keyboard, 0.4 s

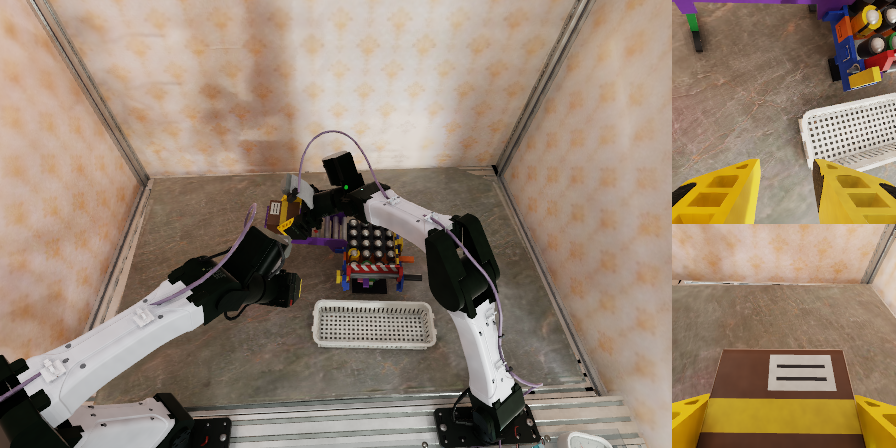R -111 652 547, -91 42 4, 1 -7 100, 72. L -95 653 358, 30 83 47, 95 -21 -22, 32. Camera 833, 1 78 62, 100 -2 0

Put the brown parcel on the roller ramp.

R> f1 x41 L> x1
